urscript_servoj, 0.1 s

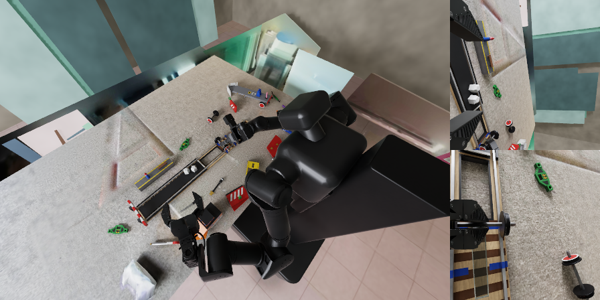R joints -32 -22 57 -113 -99 20 -78, 424 46 48, 50 22 -84, -1 -97 -26, 9. L joints 28 7 77 -139 24 42 -78, 263 451 254, 89 -35 -28, -36 -93 0, 108. Camera -38 468 996, 38 -36 -85, -70 -71 -1
servoj([-0.5533, -0.3871, 1.0027, -1.9644, -1.7341, 0.3439, -1.3694]) # right
rq_move(233) # right
servoj([0.4851, 0.1231, 1.3446, -2.4227, 0.4209, 0.7389, -1.3567]) # left
rq_move(0) # left

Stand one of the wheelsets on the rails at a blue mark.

servoj([-0.5537, -0.3889, 1.0003, -1.9659, -1.7375, 0.3447, -1.3702]) # right
rq_move(204) # right
